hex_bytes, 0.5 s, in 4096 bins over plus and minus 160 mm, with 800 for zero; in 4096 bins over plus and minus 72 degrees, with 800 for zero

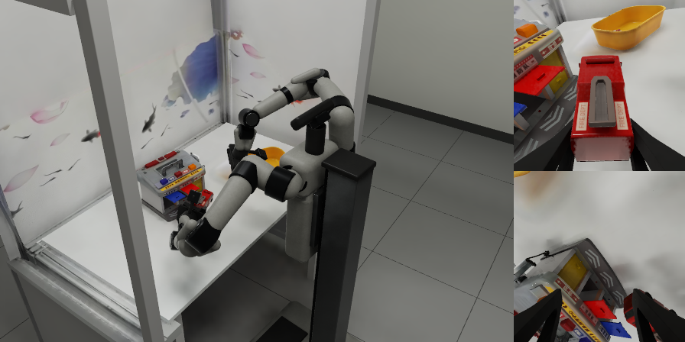R -91 1068 1578, -30 91 29, 22 36 -91, 58. L -216 1158 1450, 29 22 93, 93 17 -33, 41. Base. Camera 1264, 0 56 83, 100 0 0

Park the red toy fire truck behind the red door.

9D25DB9B87F586FA5156A5D675886AB1072063AB88801801801
